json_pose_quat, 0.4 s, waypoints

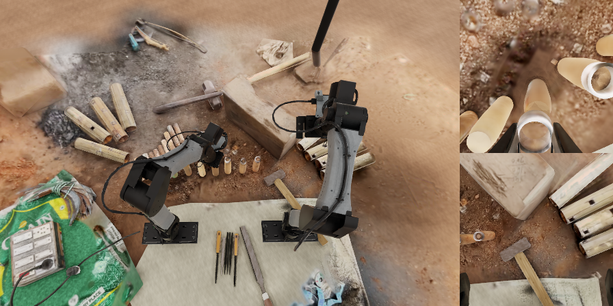R 268 -280 403, 45 -2 -89, -3 -100 0, 98. L 287 67 153, 26 -12 -96, -44 -90 -1, 24. Camera -158 -1 1064, 46 0 -89, -2 -100 0
{"right": {"position": [0.268, -0.280, 0.403], "rotation": [0.005, 0.973, -0.016, 0.230], "gripper": 0.098}, "left": {"position": [0.287, 0.067, 0.153], "rotation": [0.029, 0.963, -0.227, 0.141], "gripper": 0.024}}

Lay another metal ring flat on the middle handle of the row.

{"right": {"position": [0.268, -0.279, 0.403], "rotation": [0.005, 0.973, -0.017, 0.231]}, "left": {"position": [0.287, 0.065, 0.131], "rotation": [0.032, 0.964, -0.227, 0.138], "gripper": 0.018}}
